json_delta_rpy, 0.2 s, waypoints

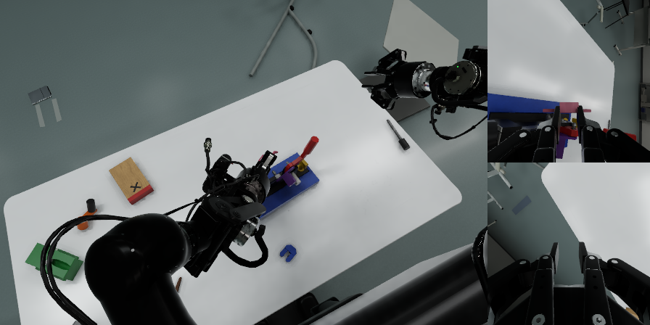R 484 -365 206, 70 5 -71, -63 51 -59, 29. L 433 -44 123, 53 -58 -62, 19 -63 75, 22. Camera 136 167 847, 40 -20 -89, -45 -89 0

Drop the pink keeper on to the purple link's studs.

{"right": {"rotation": {"roll": -0.1, "pitch": 0.0, "yaw": 0.0}, "grip": 0.34}, "left": {"position": {"x": -8.0, "y": -5.5, "z": -2.6}, "rotation": {"roll": 2.0, "pitch": -1.4, "yaw": -1.9}, "grip": 0.00}}
